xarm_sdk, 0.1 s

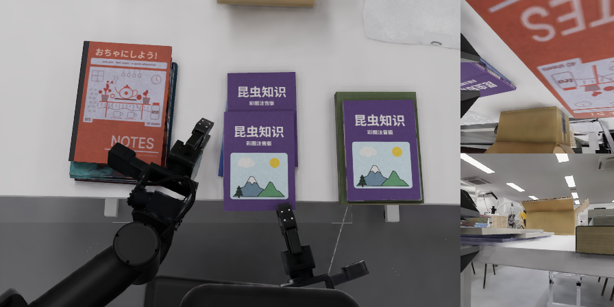R 280 -66 17, 94 33 0, 0 -1 -100, 31. L 421 109 67, 82 -30 -49, 46 -17 87, 31. Camera 138 31 1152, 22 2 -98, 9 -100 0
right.set_servo_cartesian([280.0, -66.5, 16.9, -90.1, -0.4, -70.6])
right.set_gripper_position(250)
left.set_servo_cartesian([420.9, 109.5, 66.8, 119.5, 0.1, 70.2])
left.set_gripper_position(251)

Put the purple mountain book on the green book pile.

right.set_servo_cartesian([280.4, -53.6, 16.9, -90.2, -0.3, -70.5])
left.set_servo_cartesian([421.5, 111.7, 66.9, 119.5, 0.0, 70.5])
left.set_gripper_position(253)
